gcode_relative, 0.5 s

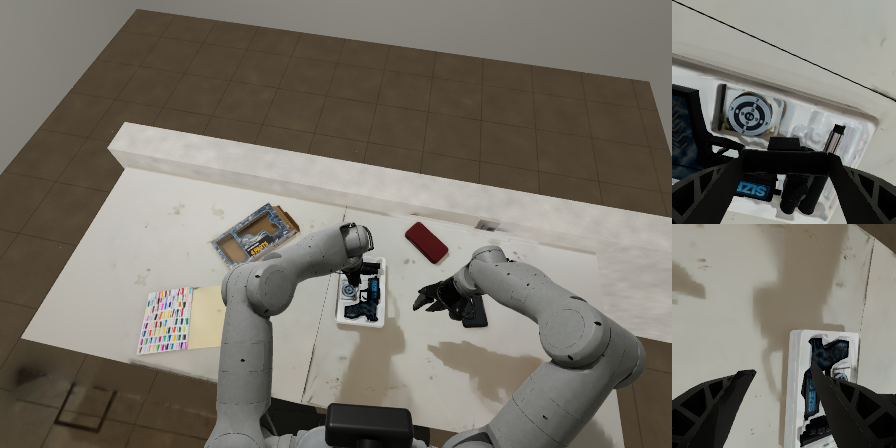R 376 -185 147, -16 47 -87, -3 87 48, 51. L 494 21 81, 6 -11 -99, 97 26 3, 63. Camera 77 49 1173, 48 3 -88, 8 -100 1

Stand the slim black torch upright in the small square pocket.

T1 G91 G1 X0.4 Y-6.3 Z0.3 A-2.1 B0.0 C-1.1 S51.6
T2 G91 G1 X6.5 Y1.0 Z-3.1 A0.5 B0.4 C-0.3 S22.7
